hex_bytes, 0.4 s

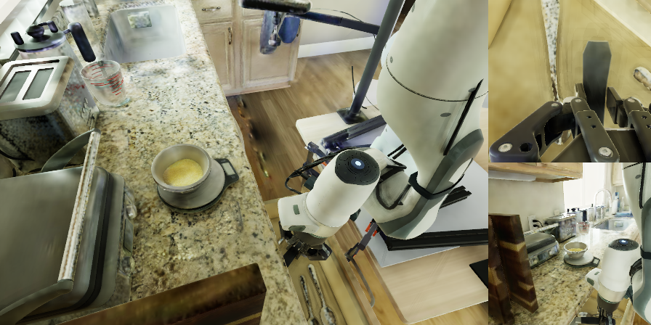R 130 662 287, -15 99 3, 74 13 -66, 27. Camera 556, 0 75 66, 100 0 0

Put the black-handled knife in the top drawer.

8127FE8A17B987988AFFF
